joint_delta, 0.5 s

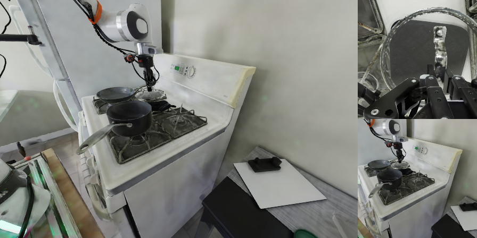R joints -1 14 16 -114 -10 127 48, 579 127 125, 0 -7 -100, 48 88 -6, 15. Camera 151 -411 353, 68 51 -53, 62 -78 5

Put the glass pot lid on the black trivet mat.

R516571493525457545537485
